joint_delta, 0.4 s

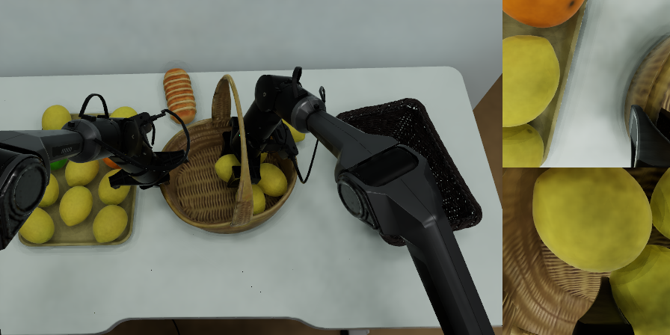R joints 26 152 -121 27 62 90, 414 20 58, -15 40 -91, -97 -25 5, 54. L joints -18 124 -69 -11 27 -26, 390 155 65, 18 -17 -97, 27 -94 21, 7. Camera -1 6 849, 47 -3 -88, -2 -100 2

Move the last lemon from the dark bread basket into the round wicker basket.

R504515489501503512517 L504500501504503498495
